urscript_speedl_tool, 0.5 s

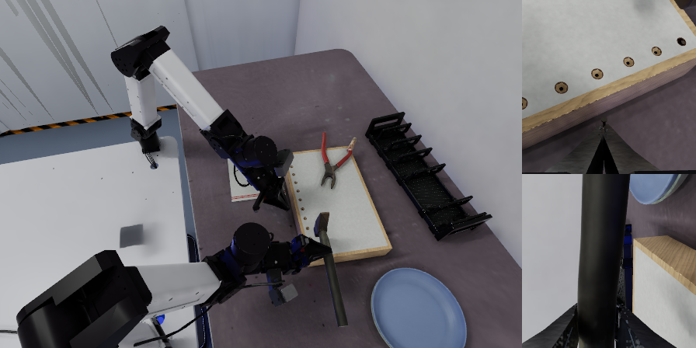R 135 583 205, 97 20 16, -21 98 4, 21. L 61 643 343, 60 69 -40, -33 -24 -91, 0. Camera 719, 0 82 57, 100 0 0

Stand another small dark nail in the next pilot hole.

speedl(in_tool([0.000, 0.000, 0.000, 0.00, 0.00, 0.00]), a=5) # right
rq_move(255) # right
speedl(in_tool([0.028, 0.030, 0.047, -0.23, 0.40, 0.53]), a=5) # left
rq_move(255) # left
